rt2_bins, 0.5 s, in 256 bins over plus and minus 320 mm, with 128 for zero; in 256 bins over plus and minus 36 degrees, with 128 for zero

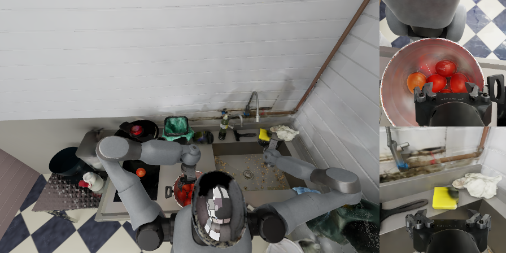R 598 -526 84, 77 -34 -53, -41 -91 0, 93. L 228 84 139, -25 6 -97, -10 99 9, 76. Camera -121 61 1114, 66 0 -75, -4 -100 -3

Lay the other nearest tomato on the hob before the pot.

0 128 128 128 128 128 128 21 123 126 125 129 132 122 63
